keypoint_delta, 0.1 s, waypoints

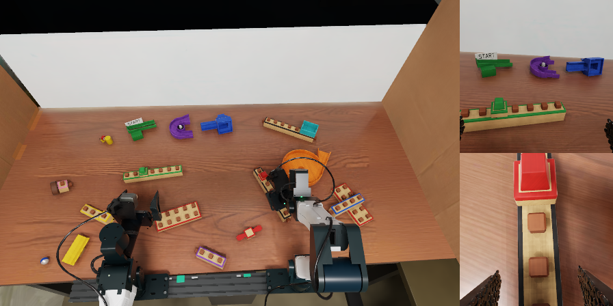R 163 916 448, -28 78 56, 89 -2 46, 57. L -277 794 379, 9 10 99, 99 -8 -8, 103. Camera 964, 0 83 56, 100 0 0

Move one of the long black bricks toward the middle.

R494522511498502496508504496 L500500500500500500500499500
